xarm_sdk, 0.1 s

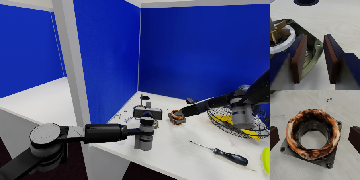R 704 -282 85, 66 35 -67, 47 -88 1, 74. L 791 -111 41, 90 -14 -41, -16 -99 0, 17. Base. Camera 123 -2 478, 91 -4 -42, -3 -100 3
right.set_servo_cartesian([703.7, -282.4, 85.3, 179.0, -48.2, 29.1])
right.set_gripper_position(850)
left.set_servo_cartesian([791.1, -110.8, 41.2, 179.8, -65.8, -8.8])
left.set_gripper_position(200)
base.move(0.0, 0.0, 0.0)

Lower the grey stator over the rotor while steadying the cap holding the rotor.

right.set_servo_cartesian([712.2, -277.2, 72.2, 179.7, -48.1, 28.5])
left.set_servo_cartesian([798.4, -109.6, 35.1, 180.4, -66.1, -9.4])
left.set_gripper_position(192)
base.move(-0.1, 0.0, 0.0)
